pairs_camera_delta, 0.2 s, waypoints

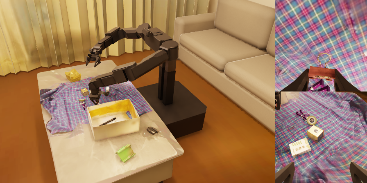R -393 -222 2127, -29 87 -39, -94 -19 28, 76. L -306 82 1885, 3 82 57, -14 57 -81, 33. Base. Camera 1200, 0 -83 -56

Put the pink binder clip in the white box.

R: position x=+0 y=+0 z=+0 grip=+1 | L: position x=+5 y=-37 z=-30 rotation rx=+1.5 ry=-2.9 rz=-4.5 grip=-5 | base forward=+0 left=+0 turn_left=+0.0
